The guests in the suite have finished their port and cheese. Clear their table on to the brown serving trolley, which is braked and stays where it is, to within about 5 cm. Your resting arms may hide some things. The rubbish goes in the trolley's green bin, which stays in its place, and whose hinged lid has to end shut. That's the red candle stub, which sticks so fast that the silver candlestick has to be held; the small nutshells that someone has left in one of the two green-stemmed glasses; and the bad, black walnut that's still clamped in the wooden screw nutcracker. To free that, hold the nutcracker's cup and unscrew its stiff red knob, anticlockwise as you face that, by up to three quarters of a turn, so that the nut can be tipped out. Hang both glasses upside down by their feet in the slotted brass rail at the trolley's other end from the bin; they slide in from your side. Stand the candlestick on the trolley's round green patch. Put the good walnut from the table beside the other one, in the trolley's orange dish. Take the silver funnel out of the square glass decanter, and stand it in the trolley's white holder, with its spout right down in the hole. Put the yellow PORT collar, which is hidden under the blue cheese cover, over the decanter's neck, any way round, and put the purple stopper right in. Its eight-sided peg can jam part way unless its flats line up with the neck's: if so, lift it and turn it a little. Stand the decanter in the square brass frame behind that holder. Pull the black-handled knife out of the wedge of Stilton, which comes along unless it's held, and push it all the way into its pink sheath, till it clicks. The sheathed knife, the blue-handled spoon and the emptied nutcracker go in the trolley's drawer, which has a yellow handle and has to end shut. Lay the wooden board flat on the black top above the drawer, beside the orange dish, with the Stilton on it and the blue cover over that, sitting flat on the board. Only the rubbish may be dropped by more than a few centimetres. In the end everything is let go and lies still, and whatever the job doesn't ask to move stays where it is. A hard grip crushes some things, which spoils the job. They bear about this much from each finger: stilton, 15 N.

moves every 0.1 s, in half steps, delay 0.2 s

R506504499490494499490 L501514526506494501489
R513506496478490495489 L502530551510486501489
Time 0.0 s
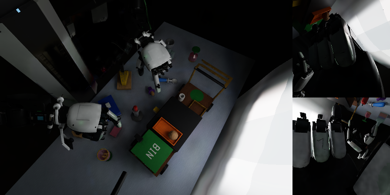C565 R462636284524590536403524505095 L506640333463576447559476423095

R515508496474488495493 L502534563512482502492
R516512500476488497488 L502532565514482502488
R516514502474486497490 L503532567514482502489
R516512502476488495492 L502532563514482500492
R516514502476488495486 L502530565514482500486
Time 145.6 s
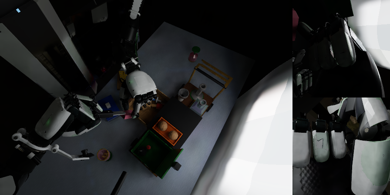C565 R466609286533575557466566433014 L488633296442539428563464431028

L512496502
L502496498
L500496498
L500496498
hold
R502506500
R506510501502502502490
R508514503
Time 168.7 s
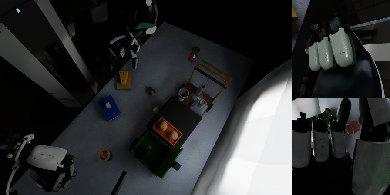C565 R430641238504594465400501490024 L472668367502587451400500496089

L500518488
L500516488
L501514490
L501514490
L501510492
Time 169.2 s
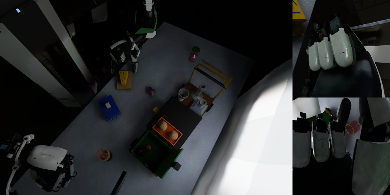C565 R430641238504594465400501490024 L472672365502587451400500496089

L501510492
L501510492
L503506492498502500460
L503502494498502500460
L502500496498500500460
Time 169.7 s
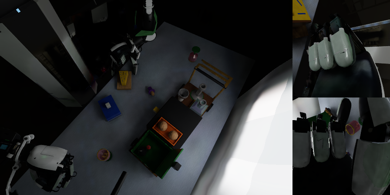C565 R430641238504594465400501490024 L472675364502587451400500496082

L501500496500500500460
L501498496500500502460
L501498496498500502460
hold
hold
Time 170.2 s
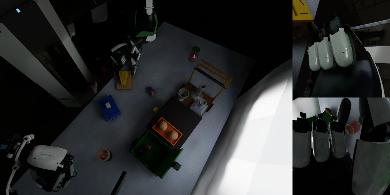C565 R430641238504594465400501490024 L472675364501587451400499497070

hold
hold
L500462500
L500422500
L519418478500492500490
L542436457501484496490
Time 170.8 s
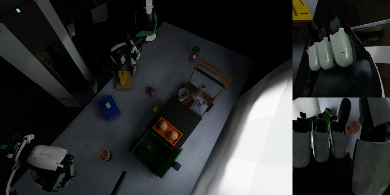C565 R430641238504594465400501490024 L471670364500587451400498497070

L552452444499480494490
L552456444499482496490
L552460444496484498490
L554462442497482496490
L537474462497488496490
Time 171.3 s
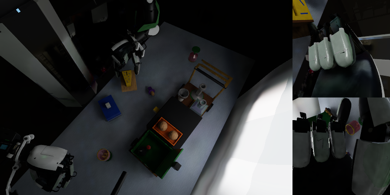C565 R430641238504594465400501490024 L480660353507588453401499483070

L541474463497488496490
L546472458498486498490
L555464447495482495490
L543472463495486495490
L541472465496486498490
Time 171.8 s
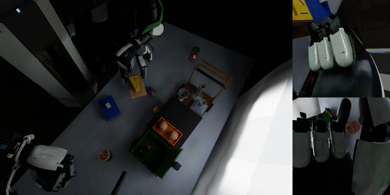C565 R430641238504594465400501490024 L490654342515588454404501471070

L548470460496484498490
L557462447493480495490
L543474465496486498490
L543476467496486498490
L550474460496484498490
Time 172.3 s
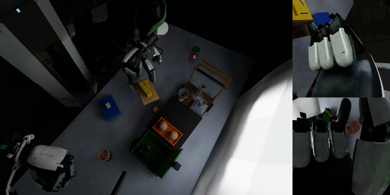C565 R430641238504594465400501490024 L500648333521587455409501458070

L559468449494480497490
L543476463494486497490
L541482463496486498490
L548484458500482500490
L559478447496478499490
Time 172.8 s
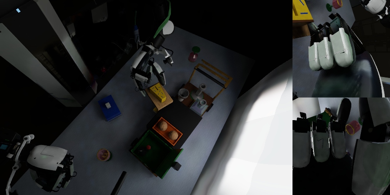C565 R430641238504594465400501490024 L510644325527586457415501447070

L543484463496486498490
L543488463498486500490
L550488456500480502490
L557484447498478500490
L541486465496486498490
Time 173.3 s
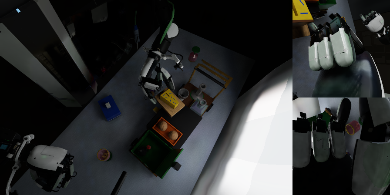C565 R430641238504594465400501490024 L521642315532587462424500435070

L532498472498488498490
L528510473502486502490
L528510473502486500490
L516514484500492500490
L507518493
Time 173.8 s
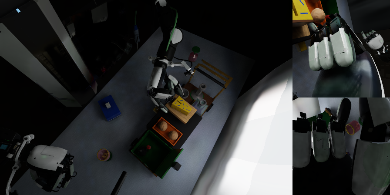C565 R430641238504594465400501490024 L529642308537587467433500425070

L502522500
L502520502
L502518502
L502508500
L502508500
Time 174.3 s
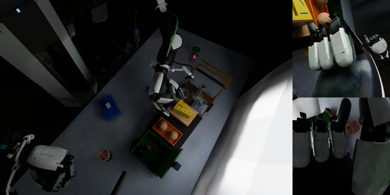C565 R430641238504594465400501490024 L530647307537587467434500425070

L502510500
L504512502
L504508502
hold
hold
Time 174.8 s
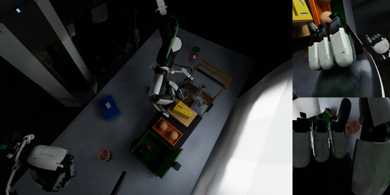C565 R430641238504594465400501490024 L530649307537587467434500425070

hold
hold
L502500502500500500521
L502500500500500500521
L500498500498500500518
L500500500500500500510
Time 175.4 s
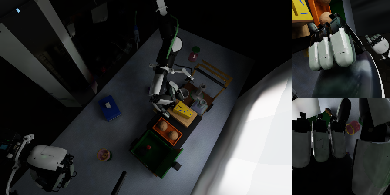C565 R430641238504594465400501490024 L530648307537587467434499425075

L498502502500500500507
L500500502500500498505
L500502502500500500505
hold
hold
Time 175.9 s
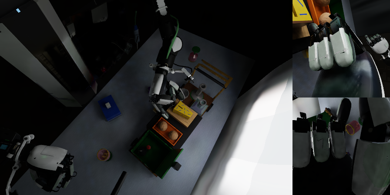C565 R430641238504594465400501490024 L530648307537586466434499425082

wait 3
L489466511
L477434519
L455442518496504498490
L441470517495506495490
L439498516498508498493
L430512511500508502484
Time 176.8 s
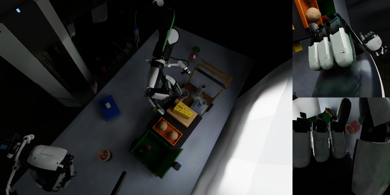C565 R430641238504594465400501490024 L523640309538585464433499426080

L428518509500508502486
L426522511502508502490
L424522508502510502484
L422520508502510502486
L424520508502508502491
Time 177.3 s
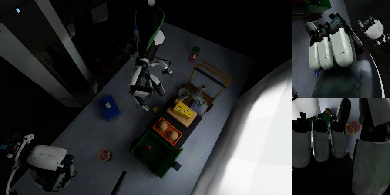C565 R430641238504594465400501490024 L506644311535585460427498432061

L422520508502508502491
L418520510502510502493
L418520510502510502494
L418520510501510504500
L418520510503510504500
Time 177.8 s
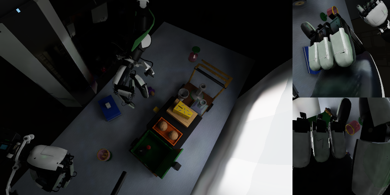C565 R430641238504594465400501490024 L490647313533584458422499437047

L418518510503510504500
L418516512504510502500
L418516512504512502500
L422516512503510504500
L447510507501506504500
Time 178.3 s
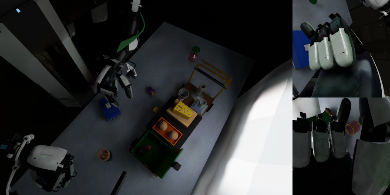C565 R430641238504594465400501490024 L473651315529585457418500443046

L455512506502506502500
L461512505502506500500
L461514505504506502500
L465508504
L473506503500504500500
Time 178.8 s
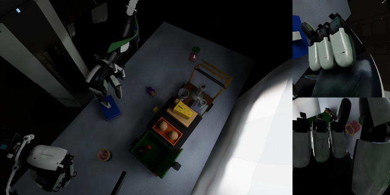C565 R430641238504594465400501490024 L463654317527586456415499447046

L477508503
L479508503
L479506503502504502500
L477506503
L484504502
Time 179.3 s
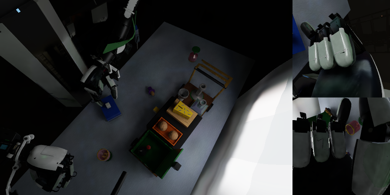C565 R430641238504594465400501490024 L458655317525586456414499449046

L488504502
L492502501
hold
hold
hold
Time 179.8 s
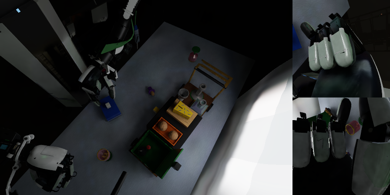C565 R430641238504594465400501490024 L456656317525586456414499450046

L501514494
L504526488
L506530487
L503522490
L501518492
L503516492
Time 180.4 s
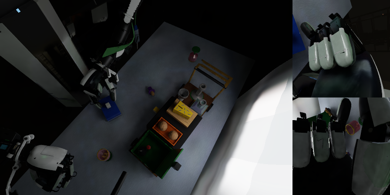C565 R430641238504594465400501490025 L457660316525587457414500450046

L503516492
L503514492
L503510494
L503510494
L503510494
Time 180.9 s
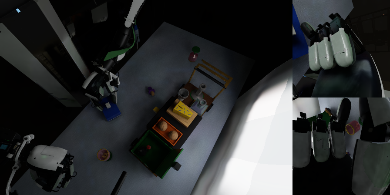C565 R430641238504594465400501490025 L458664314525587457414500450046

L501508496500502498460
L500504498500502500460
L500500498500500500468
L502498498500500500487
L500498498500500500487
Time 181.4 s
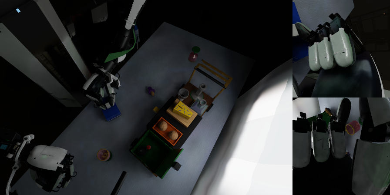C565 R430641238504594465400501490025 L458665314524587456413500450017

L502500500500500500487
hold
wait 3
L500460500
L500420500
L538404487494496499490
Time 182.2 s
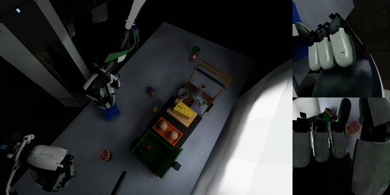C565 R430641238504594465400501490025 L457665315524588458413500450017

L580410474488492498490
L600434475489488494490
L596450478489488493490
L579456482493492495490
L552468487495496495490
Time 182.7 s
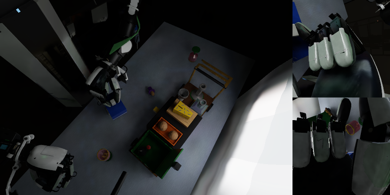C565 R430641238504594465400501490025 L471648311525586457417497445017

L554464485493494495490
L560464486494494499490
L571454483492494497490
L558466489493494495490
L556466489495494495490
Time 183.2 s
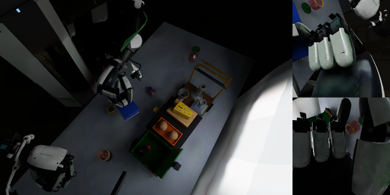C565 R430641238504594465400501490025 L484640307527585456419495441017

L558464489496494499490
L569452485492494497490
L556464491495494495490
L556466491497494496490
L560462490496494498490
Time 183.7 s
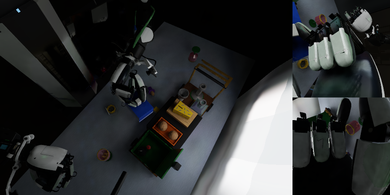C565 R430641238504594465400501490025 L497633305531584455423494437017

L571452485494494497490
L556466491496494498490
L557468493497494496490
L562468492498494498490
L572462487496492498490
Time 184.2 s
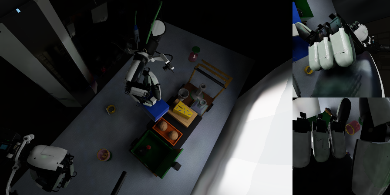C565 R430641238504594465400501490025 L509626303532584456426494434017

L556472491496494498490
L556484491500494498490
L554492487504496501490
L561492484504494499490
L556492487502494496490
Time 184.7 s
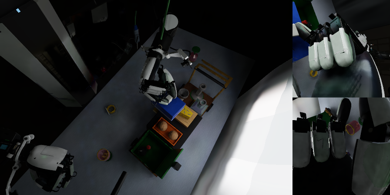C565 R430641238504594465400501490025 L523622302535584459430495429017

L532494490
L521500491502498500490
L519506492504498501490
L519506490504498501490
L517506492
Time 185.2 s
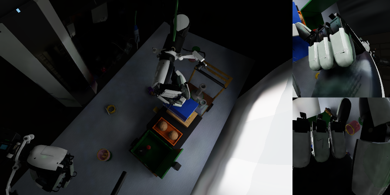C565 R430641238504594465400501490025 L533622301537585463433498426017

L513504492502500500490
L511504493
L511504493502500500490
L513504494502498498490
L509502495
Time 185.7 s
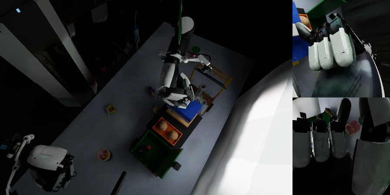C565 R430641238504594465400501490025 L537624300537587467434499425017

L503500494
L501498496
hold
hold
hold
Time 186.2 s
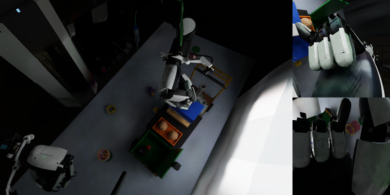C565 R430641238504594465400501490025 L538625300538587467434501425017

L498500500
L498502502496500498490
L498510502
L498516504
L499516504
L502514502
L502516502
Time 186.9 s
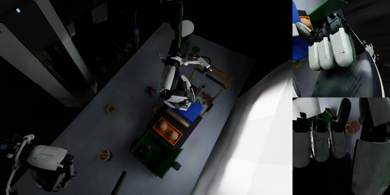C565 R430641238504594465400501490025 L537626300539586466434500425017

L502514502
L500514500
L500516500
L500512500
L500514502
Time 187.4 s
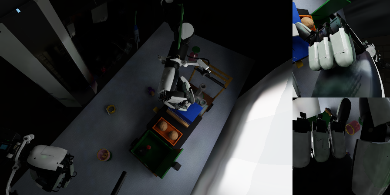C565 R430641238504594465400501490025 L537629300539585465434500425017

L500516500
L502514500
L502514500
L500516500
L500514502
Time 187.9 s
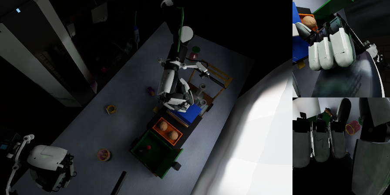C565 R430641238504594465400501490025 L538632300539585465434500425017

L498514502
L500516500
L500514500
L500508500
L500504502
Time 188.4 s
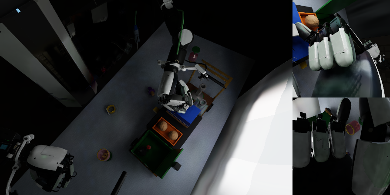C565 R430641238504594465400501490025 L538634300539585465434499425017

L500504502
L500504502
L500504502
L500504502
L498504502
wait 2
L500502500500500500523
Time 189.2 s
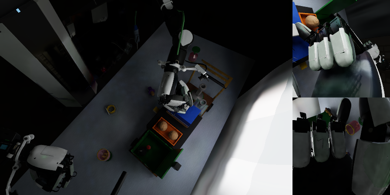C565 R430641238504594465400501490025 L538634299539585465434499425017

L500502500500500500523
L500502500500500500517
L500498498500500500511
L500496498500500500507
L500496498500500500506
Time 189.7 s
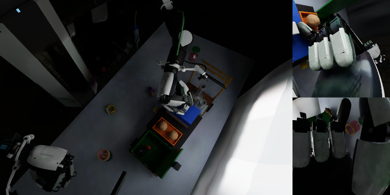C565 R430641238504594465400501490025 L537635300539585465434500425028

L500498500500500500505
L500500500500500500505
L502500500500500500505
L502498500500500500505
L500500500500500500505
hold
L488464513500500500505
L475426523500500500505
L453432508490514497512
L441460490483524492512
